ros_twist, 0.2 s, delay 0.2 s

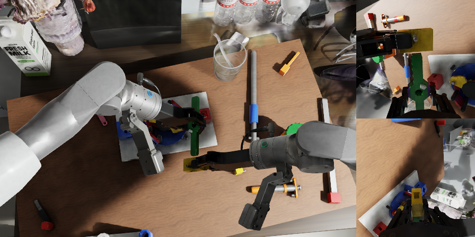R 324 -64 221, 19 74 -64, 18 62 77, 18. L 418 -75 213, -16 -62 -77, 20 75 -64, 39. Camera 169 19 1042, 31 -7 -95, -23 -97 0

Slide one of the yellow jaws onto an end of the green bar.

right_twist: {linear: {x: 0.017, y: -0.005, z: -0.003}, angular: {x: 0.00, y: 0.00, z: 0.00}}
right_gripper: {position: 0.015}
left_twist: {linear: {x: 0.000, y: 0.000, z: 0.000}, angular: {x: 0.00, y: 0.00, z: 0.00}}
left_gripper: {position: 0.027}
